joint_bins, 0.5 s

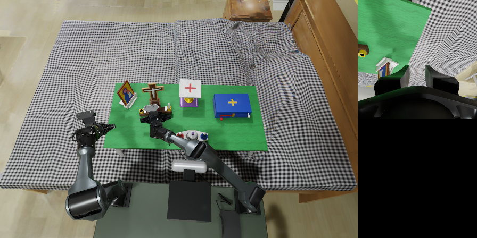R joints 57 157 -130 -52 43 78, 456 169 296, 75 14 -64, -19 98 -1, 24. L joints 20 68 -42 3 38 -1, 263 398 460, 49 19 -85, -35 94 1, 26. Camera -138 21 1347, 47 1 -88, 5 -100 2

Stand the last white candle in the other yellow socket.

128 128 129 128 128 129 67 128 128 128 128 128 128 78
